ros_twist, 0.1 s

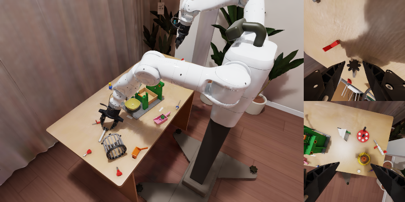R 443 -322 292, 18 0 -98, 16 -99 3, 87. L 535 373 27, 20 47 -86, -85 -35 -39, 50. Camera -54 745 856, 41 -59 -69, -82 -57 0

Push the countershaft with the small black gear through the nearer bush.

right_twist: {linear: {x: 0.000, y: 0.000, z: 0.000}, angular: {x: 0.00, y: 0.00, z: 0.00}}
right_gripper: {position: 0.087}
left_twist: {linear: {x: 0.003, y: 0.001, z: -0.001}, angular: {x: 0.00, y: 0.00, z: 0.00}}
left_gripper: {position: 0.050}
